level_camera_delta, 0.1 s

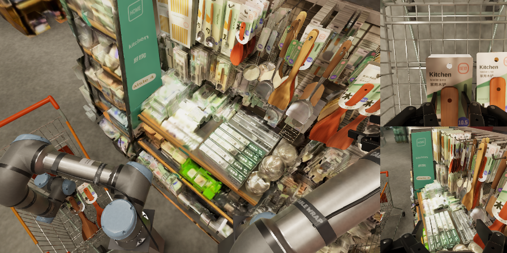R 445 468 315, -44 53 73, 86 1 51, 88. L -744 1410 369, 7 100 -7, 74 0 67, 43. Camera 1884, 1 84 55, 100 -1 0

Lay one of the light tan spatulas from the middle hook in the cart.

R500500500 L496479502500500500501
